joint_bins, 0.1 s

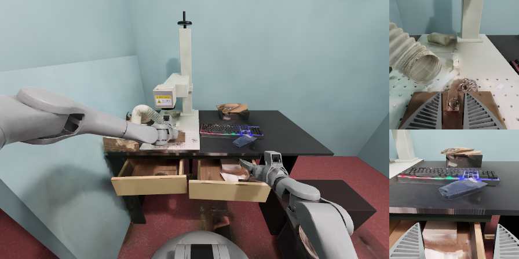R joints -92 -2 6 -137 2 -49 5, 424 -270 8, 91 0 -41, 0 -100 0, 119. L joints -22 35 128 -85 -118 -14 38, 665 171 36, 87 0 -50, -1 -100 0, 35. Base. Camera -120 26 510, 87 0 -50, 0 -100 0

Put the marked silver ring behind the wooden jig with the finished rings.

128 128 128 128 128 128 128 252 129 127 128 130 128 128 127 77 128 128 128
